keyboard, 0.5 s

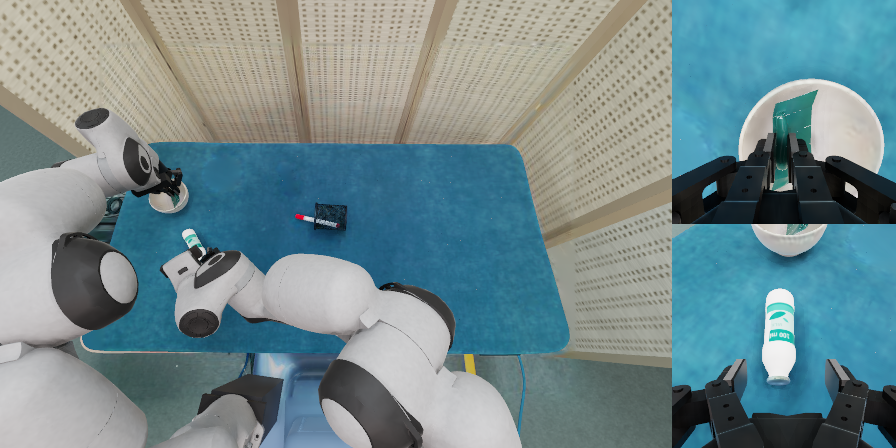R -389 811 207, -41 71 57, 81 0 58, 60. L -513 817 428, 0 100 0, -89 0 -45, 9. Camera 894, 0 93 36, 100 -1 0

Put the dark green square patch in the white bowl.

R> a19 f12 w16 L> d2 r1 s3 z15
